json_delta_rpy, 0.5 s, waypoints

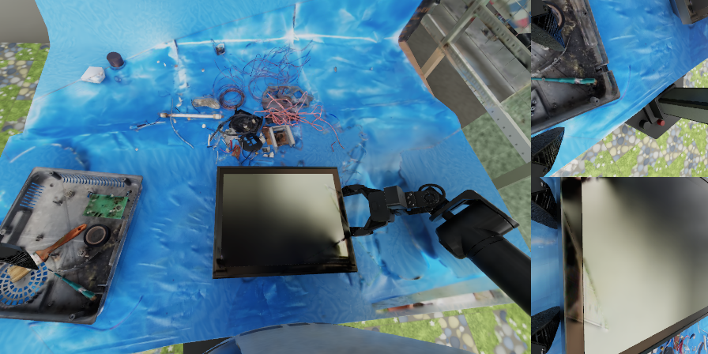R 310 -253 14, 14 68 -72, 99 -10 10, 92. L 158 480 137, -26 -45 -85, -87 49 0, 92. Camera 148 42 679, 40 -12 -91, -9 -99 9

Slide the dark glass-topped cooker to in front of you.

{"right": {"position": {"x": -12.0, "y": 43.9, "z": 5.7}, "rotation": {"roll": 1.4, "pitch": -0.2, "yaw": 1.1}}, "left": {"position": {"x": -0.2, "y": 0.0, "z": -0.1}, "rotation": {"roll": -0.1, "pitch": -0.2, "yaw": -0.4}}}
